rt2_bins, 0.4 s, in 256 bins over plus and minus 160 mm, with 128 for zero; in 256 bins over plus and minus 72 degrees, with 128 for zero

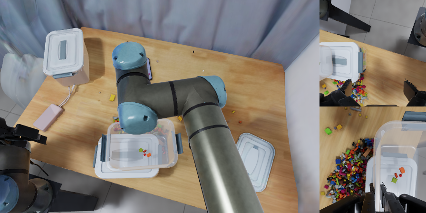R 341 -42 276, -8 -3 -100, -93 -34 9, 12. L 175 260 303, 11 -38 -92, -26 88 -39, 88. Camera 100 -175 897, 46 13 -88, 27 -96 0

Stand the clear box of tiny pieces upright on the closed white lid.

0 120 164 116 128 128 125 255 128 128 128 128 128 128 0
